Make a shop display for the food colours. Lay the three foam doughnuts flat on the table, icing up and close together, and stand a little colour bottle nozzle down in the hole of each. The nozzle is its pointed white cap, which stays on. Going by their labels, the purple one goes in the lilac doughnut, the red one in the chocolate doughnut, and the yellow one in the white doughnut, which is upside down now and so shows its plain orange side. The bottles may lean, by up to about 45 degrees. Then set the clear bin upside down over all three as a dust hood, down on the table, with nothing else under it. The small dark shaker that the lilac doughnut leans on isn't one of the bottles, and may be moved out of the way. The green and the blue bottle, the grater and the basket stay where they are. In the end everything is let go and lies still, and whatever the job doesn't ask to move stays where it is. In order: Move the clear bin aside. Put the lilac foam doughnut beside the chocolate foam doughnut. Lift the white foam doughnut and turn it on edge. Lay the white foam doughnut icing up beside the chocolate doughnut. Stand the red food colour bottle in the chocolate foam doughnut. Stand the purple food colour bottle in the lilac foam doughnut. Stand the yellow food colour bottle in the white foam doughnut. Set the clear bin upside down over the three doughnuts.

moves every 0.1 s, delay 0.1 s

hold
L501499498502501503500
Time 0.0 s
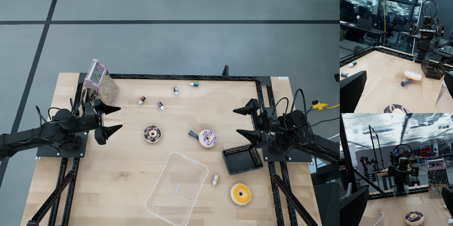C565 R561693333402480506503513599080 L454707343598500521521482404080

L502497496504502506500
L503495495507503508500
L504495493509504510500
L506495491510505513500
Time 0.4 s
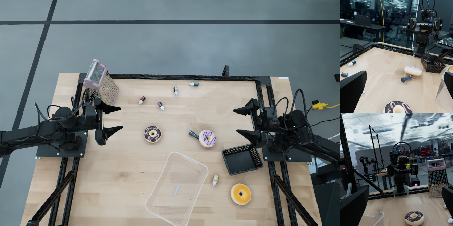C565 R561693333402480506503513599080 L455705341598508517518492402080

L508493490512507515500
L510492489514508516500
L512492487516510517500
L515494485518512519500
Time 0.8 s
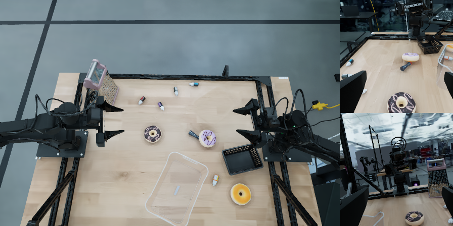C565 R561693333402480506503513599080 L459701336596527509506513401080

L517494485519514520500
L519496483520517520500
L521498482521519520500
L523500480521521520500
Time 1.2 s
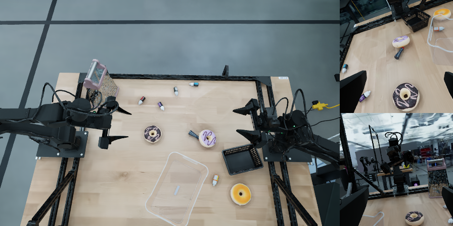C565 R561693333402480506503513599080 L467701329585552500477538410080

L524503477521522520500
L525505475521524519500
L525509474521526519500
L524512473520527518500
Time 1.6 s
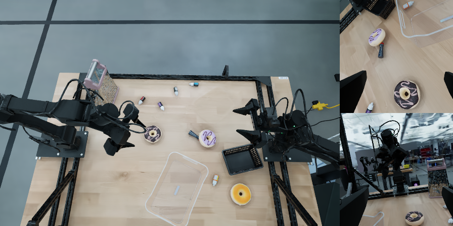C565 R561693333402480506503513599080 L478703318567574492438549438080

L523515472519527517500
L521518471517528517500
L519521471516528516500
L516522471515527515500
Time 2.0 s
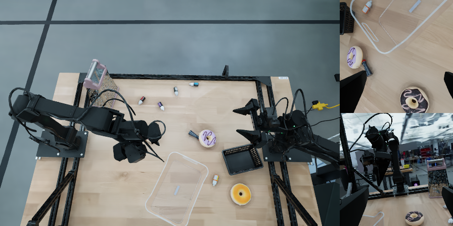C565 R561693333402480506503513599080 L486710306543589490411541479080

L514523471513527514500
L511524473512525514500
L508525475510523513500
L505524478508521511500
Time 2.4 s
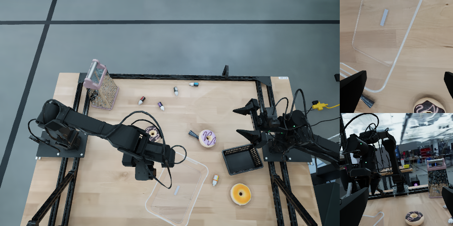C565 R561693333402480506503513599080 L490721294522597493404523518080

L503521481507520509500
L502518483506517508500
L501515487504513507500
L500511491503509505500
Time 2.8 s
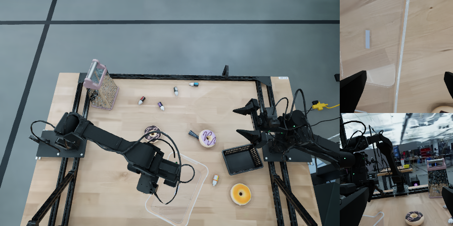C565 R561693333402480506503513599080 L491728287510599496410510542080

L500506496502505503500
L500502497
hold
hold
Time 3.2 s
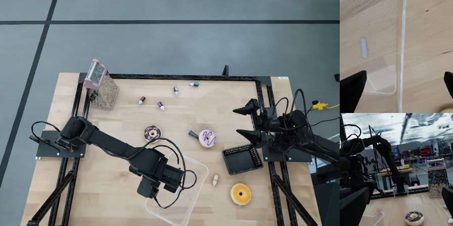C565 R561693333402480506503513599080 L491730286507600498411507546080

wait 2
L500502501500500500492
L500504500500501500492
L501507500500500500481
L502509499500500500485
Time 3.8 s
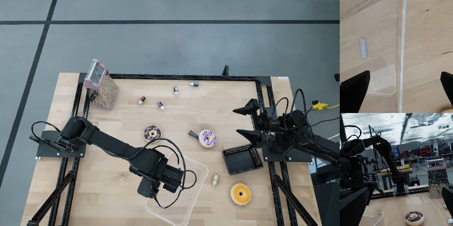C565 R561693333402480506503513599080 L491731286507600497412507546067

L502511499500500500477
L501511499500500500485
L501512500500500500481
L502514500500500500488
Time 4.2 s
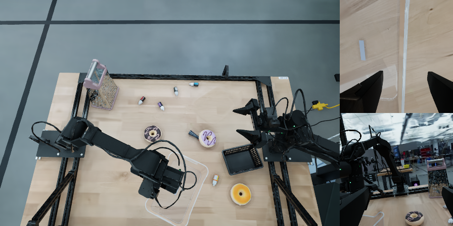C565 R561693333402480506503513599080 L491735285507600497412508546040

L502519499500500500492
L502522499
L501518499
L501512500
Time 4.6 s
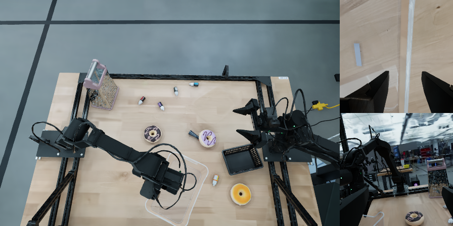C565 R561693333402480506503513599080 L492743285507600497412508546033

L500505500500500500467
L499502500500500501467
L500500500500500500480
hold
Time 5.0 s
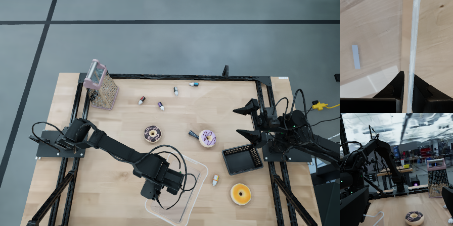C565 R561693333402480506503513599080 L492743285508600497412508546003

L499502500
hold
L499498500
L500495501
L499484500
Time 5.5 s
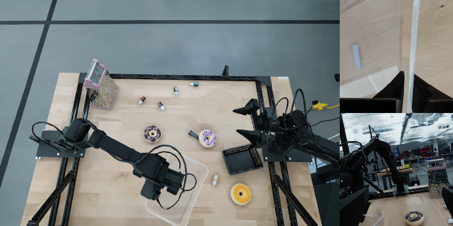C565 R561693333402480506503513599080 L492743285508600497412508546003

L499474500
L500466500
L500464500
L500463500
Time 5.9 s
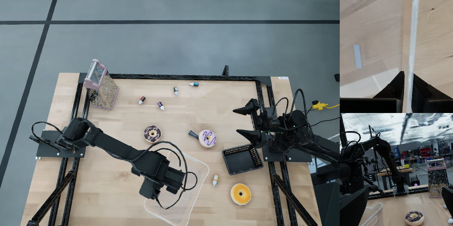C565 R561693333402480506503513599080 L492732285507600498411507546003

L500462500
L500470499
L500477499
L501489500
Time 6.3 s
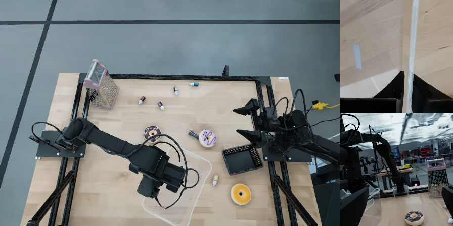C565 R561693333402480506503513599080 L492720285507600498412507546003

L501495500
hold
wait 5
L495499496500498500498
L490498494500497500498
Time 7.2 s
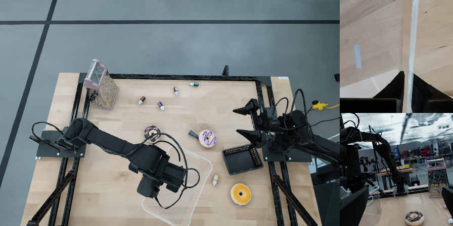C565 R561693333402480506503513599080 L491719285507600498411507546003

L479497488500493501498
L471497485500490501498
L478498489500492501498
L477499490500493500498
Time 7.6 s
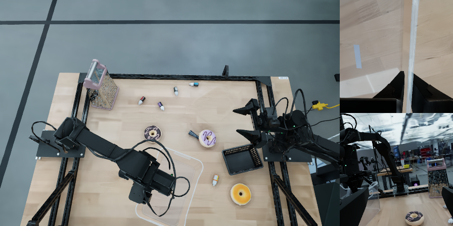C565 R561693333402480506503513599080 L482718280506600499407506535003

L472498489500491500498
L470499488499490501498
L470500491499490501498
L467501492500490500498
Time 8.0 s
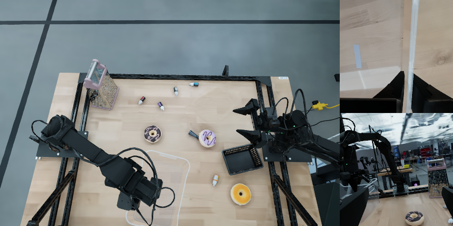C565 R561693333402480506503513599080 L472717277507600500403507525003

L470500493500491500498
L470504495500490500498
L468507496500489500498
L478506497500493500498
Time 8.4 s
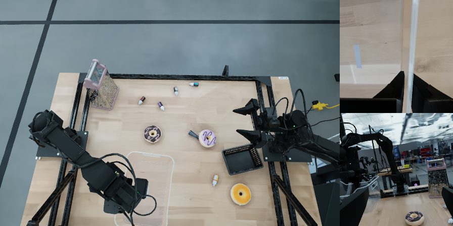C565 R561693333402480506503513599080 L459717274507600501401507511003

L488511499500496500498
L491518500500497500498
L492527499
L497530499
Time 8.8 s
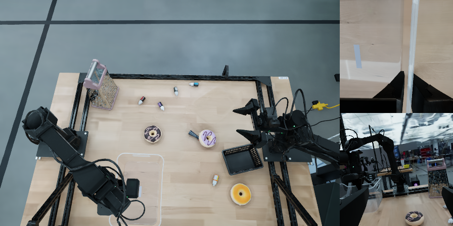C565 R561693333402480506503513599080 L454724274507600502400507505003

L501531500
L501531501
L500529500
L500528500
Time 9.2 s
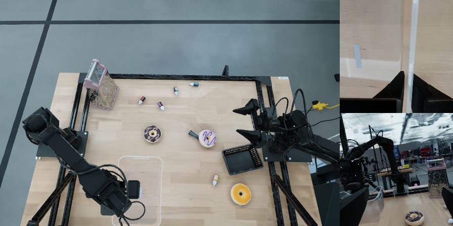C565 R561693333402480506503513599080 L455736274507600501400507505003

L500521500
L500517500
L500510500
L500506501
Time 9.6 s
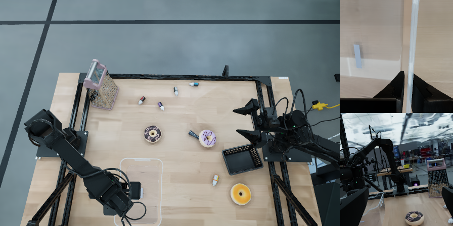C565 R561693333402480506503513599080 L455742274508600501400507505003

L500503501500500500530
L499502500500500500530
L499501501500500501523
hold
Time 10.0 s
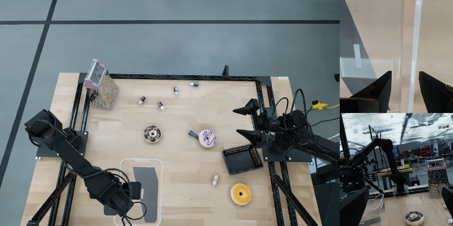C565 R561693333402480506503513599080 L455743274508600501400508505031

L499496501
L499492500
L498482500
L497474500
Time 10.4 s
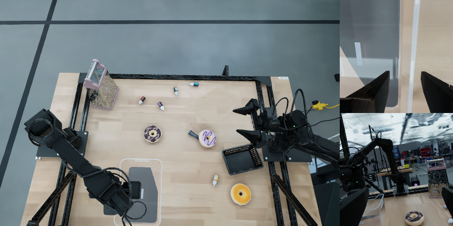C565 R561693333402480506503513599080 L455739274508600501400508505032

L497467501
L497465501
L499471500500500500511
L499478500500500500511
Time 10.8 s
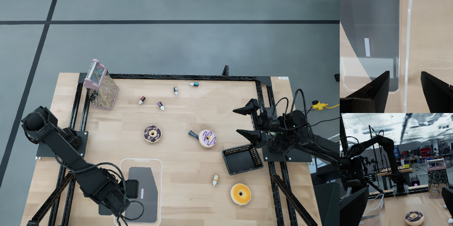C565 R561693333402480506503513599080 L454726274508600501400507505036

L499489501500500500507
L499496501
hold
hold
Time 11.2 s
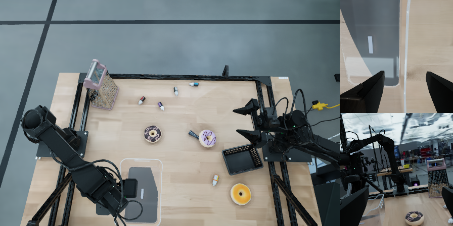C565 R561693333402480506503513599080 L454724274508600501400507506042

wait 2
R499501501500500499500
R497504502499501496500
R493509504497501491500
R490513505496502487500
R488519508496503482500
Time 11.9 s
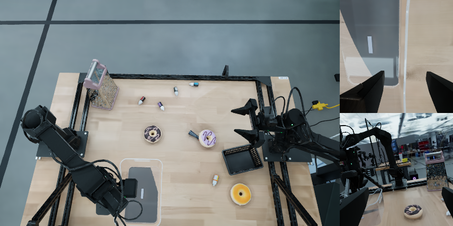C565 R558697335401491508506517598080 L454724274508600501400507506042

R486524508496503479500
R486529509495503476500
R487532507495502474500
R489535508497502473500
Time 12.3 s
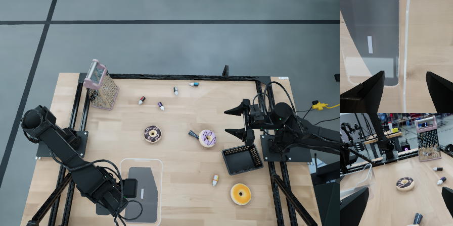C565 R553709338404524511516520596080 L454724274508600501400507506042

R491537506498501472500
R493539505498501471500
R495538504498500472500
R498536503499499474500
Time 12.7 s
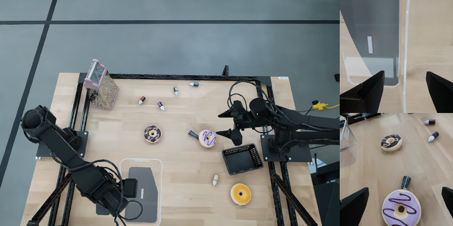C565 R550726340422561511526516595080 L454724274508600501400507506042

R500533502500499476500
R502529502501499478500
R503523502501499482500
R502517501500498487500
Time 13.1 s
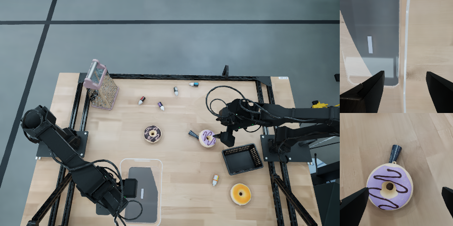C565 R551739341444582509527508596080 L454724274508600501400507506042

R501509500500499493500
R500503500
hold
hold
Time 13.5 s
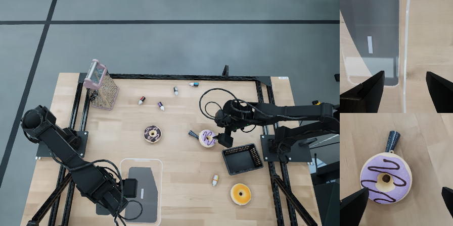C565 R551741341449586508526507596080 L454724274508600501400507506042

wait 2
R499502500500500500492
R499506500500500499492
R498510500500500499480
R497513499500500500484
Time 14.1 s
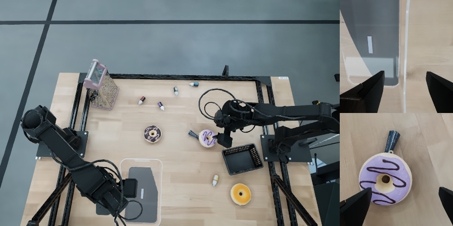C565 R551743341450586508526507596067 L454724274508600501400507506042

R496515499499500500479
R496515500500500499487
R497510500500500499492
R496509501
